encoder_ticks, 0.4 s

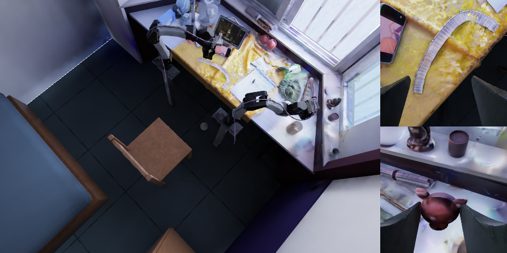R joints -47 102 61 25 -9 -3, 378 -693 175, 77 -59 -26, -61 -79 0, 54. L joints -49 74 70 -43 0 0, 222 73 223, 45 -52 -73, -76 -65 0, 86. Camera -580 -503 1650, 21 20 -96, 70 -71 0
1519,3204,2745,2334,1949,2019,54,1494,2892,2848,1564,2052,2050,86

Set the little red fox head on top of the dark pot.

1539,3354,2987,2228,2061,2056,13,1494,2892,2848,1564,2052,2050,87
